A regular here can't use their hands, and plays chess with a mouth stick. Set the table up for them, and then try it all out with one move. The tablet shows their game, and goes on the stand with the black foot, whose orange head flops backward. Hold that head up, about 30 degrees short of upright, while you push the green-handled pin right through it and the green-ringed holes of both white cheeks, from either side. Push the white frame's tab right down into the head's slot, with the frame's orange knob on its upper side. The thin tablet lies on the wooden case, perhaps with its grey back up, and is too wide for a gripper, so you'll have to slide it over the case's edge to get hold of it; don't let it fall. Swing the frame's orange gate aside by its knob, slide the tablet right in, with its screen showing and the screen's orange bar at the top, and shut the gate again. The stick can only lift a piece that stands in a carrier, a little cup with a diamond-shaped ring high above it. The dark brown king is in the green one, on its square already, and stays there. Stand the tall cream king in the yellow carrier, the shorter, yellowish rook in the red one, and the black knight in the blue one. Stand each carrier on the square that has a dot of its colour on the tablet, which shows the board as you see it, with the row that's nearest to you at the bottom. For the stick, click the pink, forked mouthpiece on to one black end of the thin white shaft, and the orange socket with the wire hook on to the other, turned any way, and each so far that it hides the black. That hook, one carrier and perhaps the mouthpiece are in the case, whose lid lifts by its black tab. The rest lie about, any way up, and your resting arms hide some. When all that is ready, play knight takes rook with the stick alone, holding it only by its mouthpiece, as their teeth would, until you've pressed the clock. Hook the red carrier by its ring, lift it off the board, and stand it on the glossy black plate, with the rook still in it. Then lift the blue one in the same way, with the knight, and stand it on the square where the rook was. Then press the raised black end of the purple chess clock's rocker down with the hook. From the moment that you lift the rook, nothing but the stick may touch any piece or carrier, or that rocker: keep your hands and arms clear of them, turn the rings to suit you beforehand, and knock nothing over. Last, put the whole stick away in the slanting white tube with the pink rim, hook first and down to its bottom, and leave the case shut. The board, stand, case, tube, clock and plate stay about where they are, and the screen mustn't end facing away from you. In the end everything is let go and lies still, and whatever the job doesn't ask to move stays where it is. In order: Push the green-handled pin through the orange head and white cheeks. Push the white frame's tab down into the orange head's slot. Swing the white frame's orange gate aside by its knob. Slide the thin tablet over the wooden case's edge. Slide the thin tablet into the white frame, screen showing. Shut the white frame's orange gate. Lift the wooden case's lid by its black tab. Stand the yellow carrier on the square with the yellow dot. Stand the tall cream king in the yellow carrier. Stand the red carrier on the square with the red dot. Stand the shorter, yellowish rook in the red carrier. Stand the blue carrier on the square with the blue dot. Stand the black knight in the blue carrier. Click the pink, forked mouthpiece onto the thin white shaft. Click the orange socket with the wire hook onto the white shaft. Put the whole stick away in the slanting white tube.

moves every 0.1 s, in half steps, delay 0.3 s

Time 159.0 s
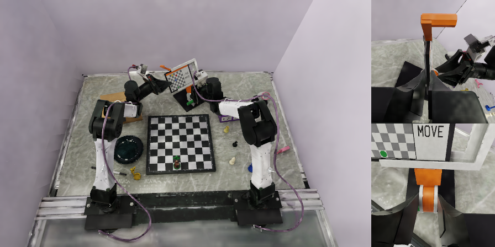C559 R511720432446541574581500559033 L482699434575485565548444432007

L527500519
L526500518
L525500516
L525500516
